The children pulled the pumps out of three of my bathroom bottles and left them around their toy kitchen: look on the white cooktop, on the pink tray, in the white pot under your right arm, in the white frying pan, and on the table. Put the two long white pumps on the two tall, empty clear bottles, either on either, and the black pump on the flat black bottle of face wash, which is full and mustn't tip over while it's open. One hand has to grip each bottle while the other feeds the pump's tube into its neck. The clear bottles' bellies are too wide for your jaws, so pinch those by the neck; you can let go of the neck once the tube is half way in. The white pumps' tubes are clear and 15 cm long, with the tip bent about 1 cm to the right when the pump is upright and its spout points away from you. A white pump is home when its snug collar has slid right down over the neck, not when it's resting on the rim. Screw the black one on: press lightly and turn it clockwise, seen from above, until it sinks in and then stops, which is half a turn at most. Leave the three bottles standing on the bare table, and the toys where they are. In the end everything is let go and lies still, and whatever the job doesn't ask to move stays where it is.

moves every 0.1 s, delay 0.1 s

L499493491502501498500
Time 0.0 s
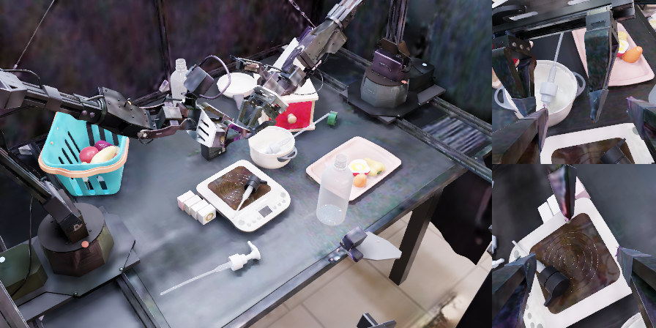C542 R498661454434559454473538588059 L499655450581534547553488416060

L497487481505503495500
R502503502506502500500 L511478464508509492500
R504505505512505501500 L526474452510515490500
R508508507521509498495 L545481452508517491500
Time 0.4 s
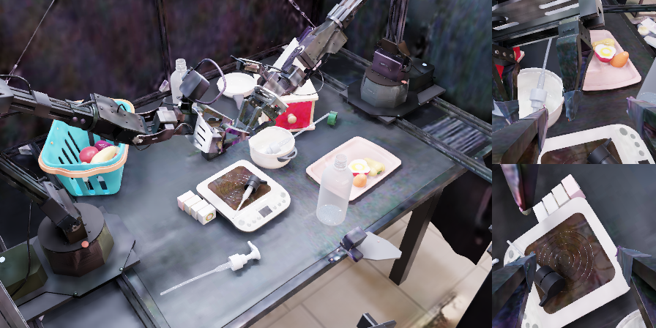C542 R498661454433560456473536589059 L499652445584529546550490414060

R509508509527511495495 L555489457506516493500
R510509510529511488493 L564495467504513495500
R510509511528510483495 L568497473504511495500
R510508511524509477494 L564500480504508495500
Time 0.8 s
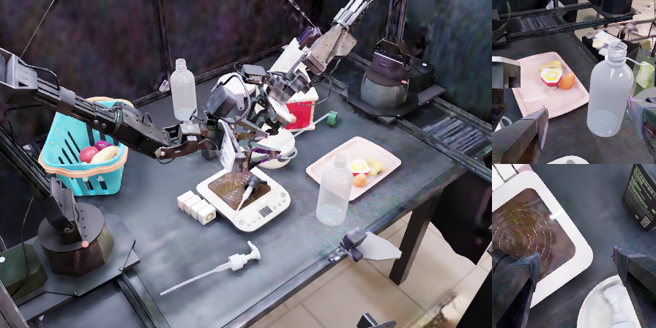C542 R502667458434574485485507599053 L516650429593520530531495405060

R510506510520508474500 L559500484504506495500
R510505508515505470495 L540497491505502494500
R508505509512503468500 L523495495505500493500
R506504510507502466500 L511492498504499494500
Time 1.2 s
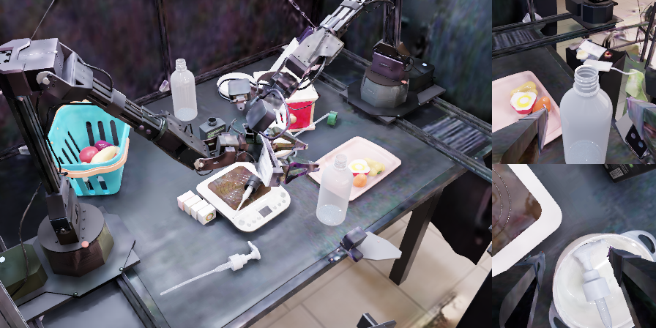C542 R506672462460591514490481598047 L535653423596516523524498403060

R506502509503500465500 L507490500502500495500
R506501507499498465495 L505490500501500497500
R506500506496496466495 L504491500
R505499505494495470495 L504491500
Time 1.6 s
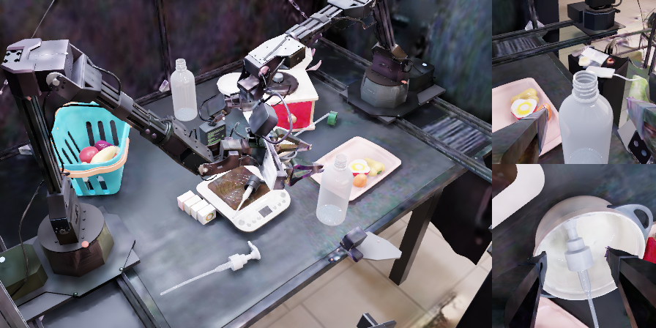C542 R510676467508597522478480596042 L537653423596512525525499403060

R505498503492494473500 L504491499502501498500
R503496501493495481500 L503493499
R501494500494497488500 L501495499
R499492498495498495500 L500496499
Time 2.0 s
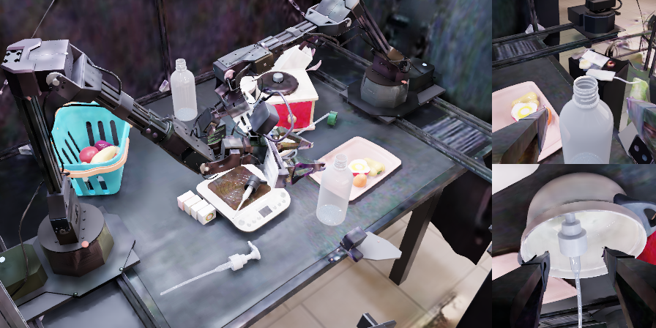C542 R512678469537591518468494595039 L538652423596511525525500403060

R498492497496499499500 L500497499
R497492498 L500496500
R496492498 L500497500
R497492497 L500497500
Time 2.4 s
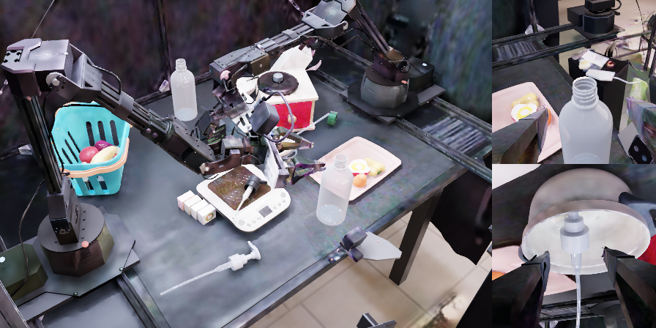C542 R512678469540590517467497594039 L538651423596511525525500403060

R497492498
R497493498
R497494499
R499495500
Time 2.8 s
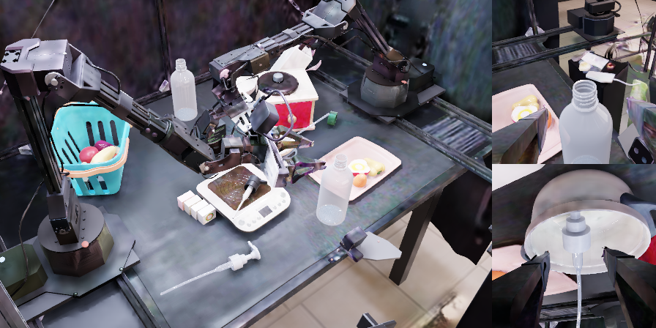C542 R512678469540590516467498594039 L538651423596510524525500403060

R499496500
R500496500
R500496500
R500497500
hold
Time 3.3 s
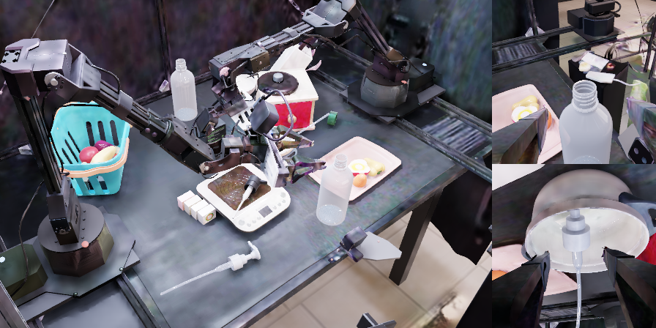C542 R511677469539591515467498594039 L538651423596510524525500403060

hold
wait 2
R508506502 L511510503500500500494
R516512504501500499500 L521519505500501500494
R514511503 L519520505
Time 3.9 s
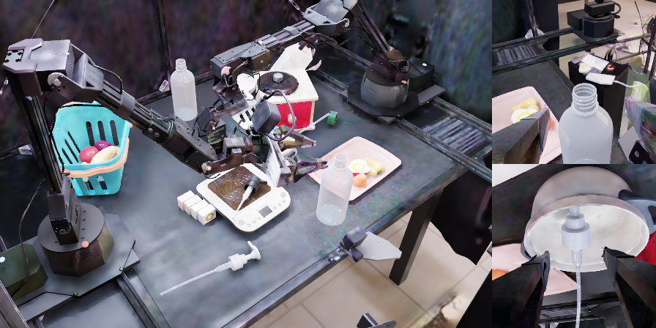C542 R512677469539591515467498594039 L540651423597509524524500403056

R514513503501499498500 L519518505
R515514502 L519516506
R514513501 L516514506
R512512500 L515511506
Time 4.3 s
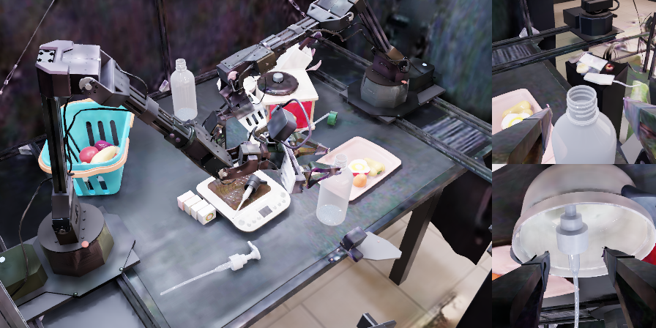C542 R516681471540590515467498594039 L547656424597509523523501403055

R510511499 L514508506
R509511499 L513508506
R508510499 L510508505
R507510499 L505507504
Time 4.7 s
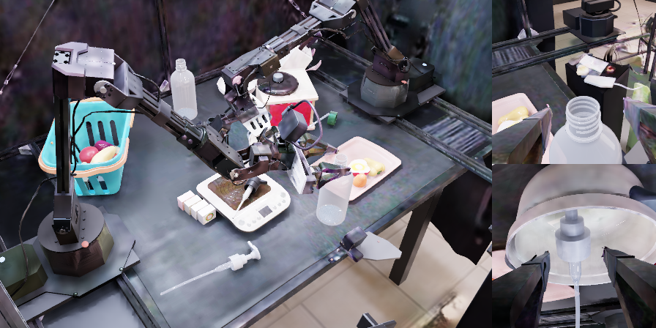C542 R518684472540590515467498594039 L552657425597509523523501403055

R507510499 L502506504
R508511499 L500505503
R508510499 L500506503
R507508499 L499506503
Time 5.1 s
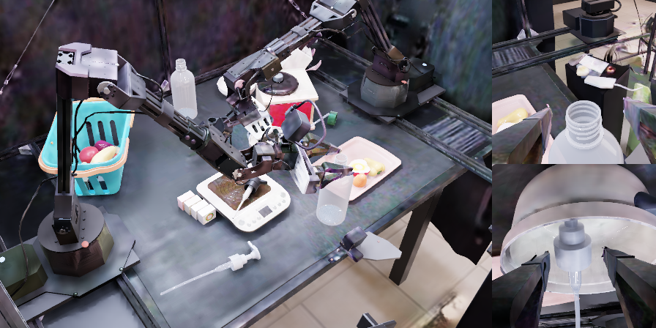C542 R519687472540590515467498594039 L553657425597509523523501403055

R506506498 L499506503
R504504498 L499504503
R505504498 L499503503
R504503498 L500502502
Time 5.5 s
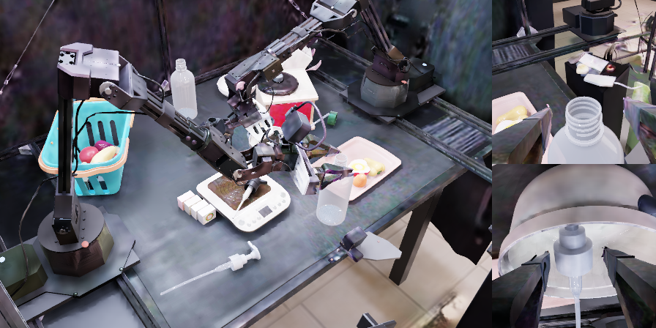C542 R520688472540591515467498594039 L553658425597510523523501403055

R504503498 L499501502
R504503498
R503502499
R501502500
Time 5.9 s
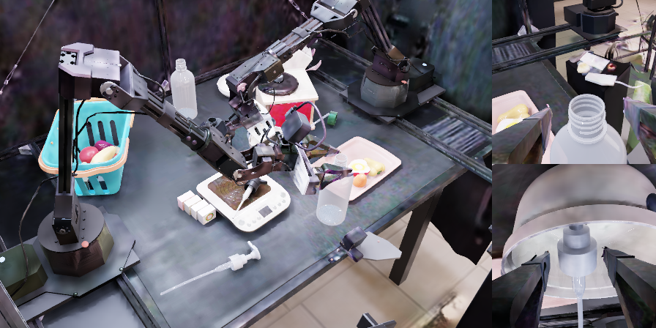C542 R521688472540590516466498594039 L553658426597510523523501403055

hold
hold
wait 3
R500501500501500500461 L500500500500500501460
R500501501501500500461 L500500500500500501460
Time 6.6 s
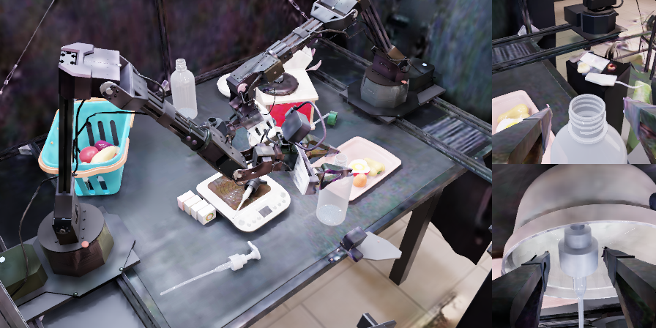C542 R521688471540590516466498594034 L553659426597510523523500403048

R500501500501500500472 L500499500500500500460
R500501500501500500472 L500498500500500500477
R500501500500500500472 L500498500500500500477
L500498500500500500477
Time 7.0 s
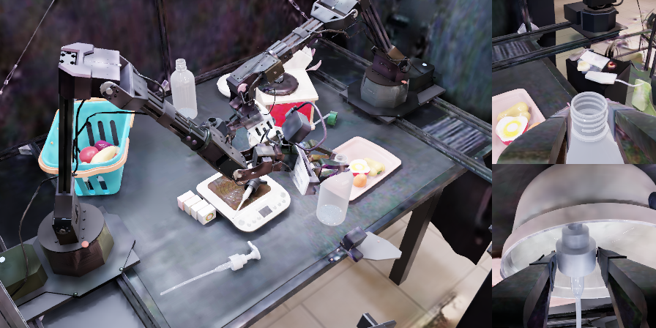C542 R521688472540590516466498594028 L553659426597511523523500403024

R500491499498500504490
R500480499495499509490
R502459495488497519490
R503441492483495527490 L501498500
R505433486480493532490
